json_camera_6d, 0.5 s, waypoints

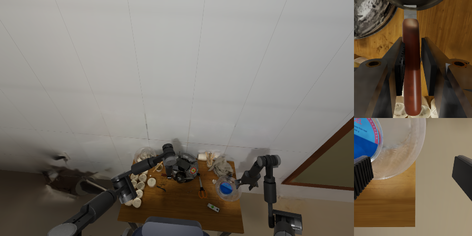R 431 460 1193, -3 70 72, 100 8 -4, 75. L -48 387 1213, 0 68 73, 1 73 -68, 15. Camera 1300, 2 -68 -74
{"right": {"position": [0.431, 0.460, 1.193], "rotation": [0.084, -0.712, 0.697, 0.996, 0.078, -0.040], "gripper": 0.075}, "left": {"position": [-0.048, 0.387, 1.213], "rotation": [1.000, -0.009, 0.005, 0.010, 0.729, -0.684], "gripper": 0.015}}

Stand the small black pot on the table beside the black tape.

{"right": {"position": [0.432, 0.460, 1.193], "rotation": [0.084, -0.711, 0.698, 0.996, 0.079, -0.040], "gripper": 0.075}, "left": {"position": [-0.103, 0.464, 1.164], "rotation": [0.925, 0.267, -0.270, -0.379, 0.673, -0.635], "gripper": 0.000}}
